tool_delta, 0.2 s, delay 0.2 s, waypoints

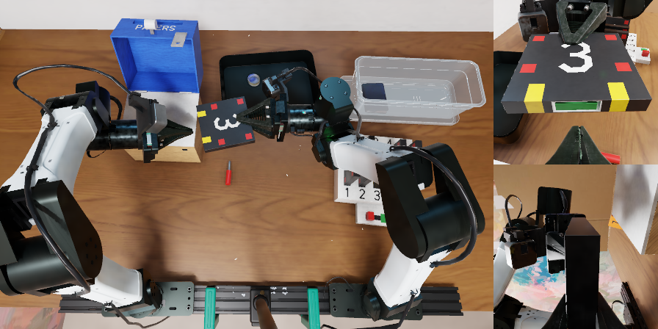R -9 586 297, -100 1 -2, 1 100 -1, 14. L -124 587 268, 94 31 17, 19 -1 -98, 0. Camera 786, 0 95 32, 100 0 0

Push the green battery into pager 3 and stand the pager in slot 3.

R501500499500501499486 L496497489504499501500
